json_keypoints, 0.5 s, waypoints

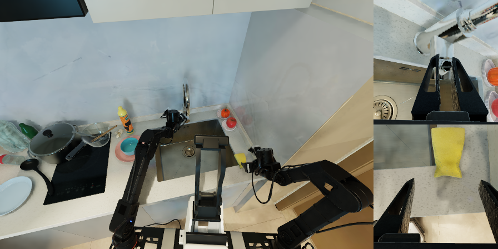R 308 -246 108, 63 12 -77, 18 -98 0, 68. L 638 144 101, 90 -16 -42, 18 -72 67, 9. Camera -98 63 883, 65 4 -76, 5 -100 -1
{"right": {"points": [232.1, -259.4, 200.0, 300.0, -202.5, 108.0, 315.7, -288.5, 107.9]}, "left": {"points": [530.2, 162.5, 151.1, 640.4, 133.3, 111.0, 635.0, 154.5, 91.5]}}

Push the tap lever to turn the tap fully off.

{"right": {"points": [231.2, -259.8, 199.1, 299.8, -202.5, 107.8, 315.9, -288.9, 107.9]}, "left": {"points": [548.0, 178.9, 161.6, 651.6, 129.9, 118.2, 642.7, 165.8, 85.0]}}
